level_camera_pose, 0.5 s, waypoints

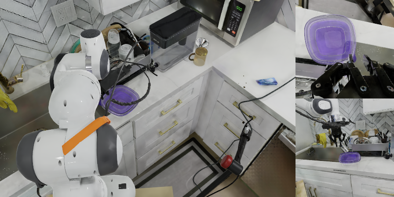R -196 874 712, 0 100 2, -66 1 -75, 31. Camera 1026, 0 78 62, 100 0 0
R451719428500600502434501425031

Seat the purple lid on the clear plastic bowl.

R451717427500600500434500425030
